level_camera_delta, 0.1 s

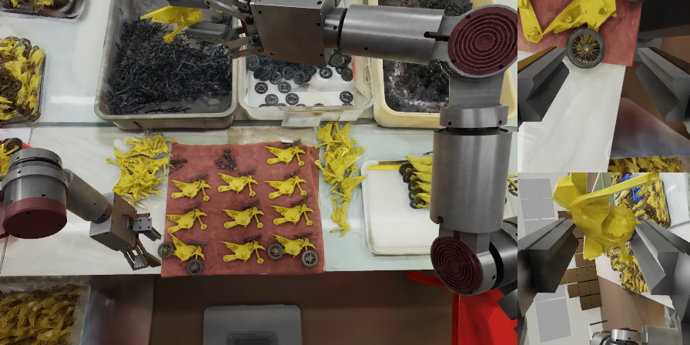R -97 347 337, -88 29 37, 25 96 -14, 39. L -237 754 57, 21 94 -25, 16 -28 -95, 51. Camera 820, 0 95 31, 100 0 0

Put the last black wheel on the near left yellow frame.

R500500500500500500489 L491494507495502484501
